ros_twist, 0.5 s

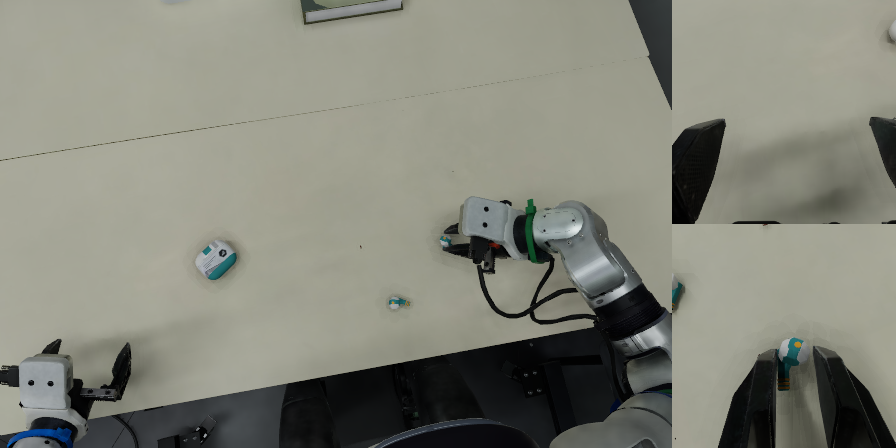R 273 -138 30, 23 66 -72, 93 -36 -2, 17. L 228 355 68, 80 -18 -58, -27 -96 -7, 81. Camera 132 39 763, 26 -3 -96, -21 -98 -2

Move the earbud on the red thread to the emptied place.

right_twist: {linear: {x: 0.000, y: 0.001, z: 0.001}, angular: {x: 0.00, y: 0.00, z: 0.00}}
right_gripper: {position: 0.000}
left_twist: {linear: {x: 0.000, y: 0.000, z: 0.000}, angular: {x: 0.00, y: 0.00, z: 0.00}}
left_gripper: {position: 0.081}
